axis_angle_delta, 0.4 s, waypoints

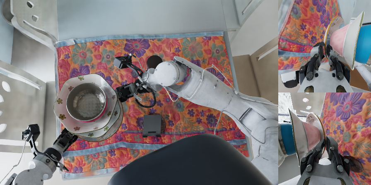R 416 -4 154, 18 78 -60, 15 -63 -76, 5. L 362 190 156, 51 -60 -61, 15 -64 75, 6. Camera 195 4 1035, 22 -10 -97, -42 -91 0

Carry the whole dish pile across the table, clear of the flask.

right position: -0.8 3.2 -6.1; rotation: 0.30 0.49 0.82 1.3; gripper: 0.0
left position: -0.8 3.2 -6.5; rotation: 0.16 0.38 0.91 1.2; gripper: 0.0
